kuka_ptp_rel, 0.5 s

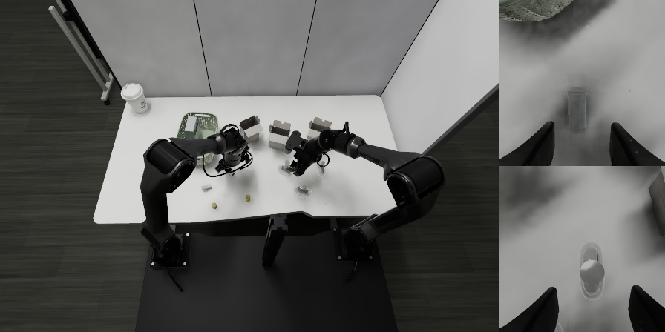R joints 30 88 -48 22 31 -50, 261 -120 116, 24 38 -89, 86 -51 1, 52. L joints -40 109 -64 15 46 -92, 288 106 64, 17 11 -98, 64 -77 2, 40. Camera -197 49 934, 48 -1 -88, -3 -100 -1

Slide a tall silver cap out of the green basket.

R: GRIP(51.8)
L: PTP_REL {A1 0.06, A2 0.01, A3 -0.17, A4 0.16, A5 0.24, A6 0.19}
L: GRIP(42.0)
